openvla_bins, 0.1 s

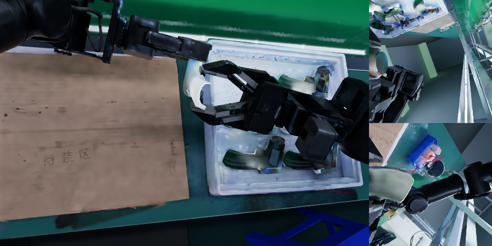R 27 -52 526, -96 -21 -19, 27 -88 -39, 56. L 23 -116 579, 96 21 19, 17 11 -98, 47. Camera 697, 34 -20 -92

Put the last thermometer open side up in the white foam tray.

128 128 128 128 129 128 37 128 128 128 128 128 128 8
